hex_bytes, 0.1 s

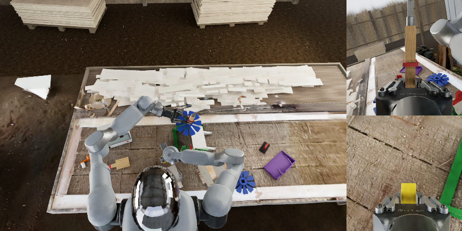R -44 1368 513, -15 95 26, 87 0 49, 32. L 121 1042 637, 94 28 -20, -28 25 -93, 22. Camera 1412, 1 84 55, 100 -2 0

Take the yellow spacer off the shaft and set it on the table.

7F88058307F97E1809FFF800800800800800800FFF
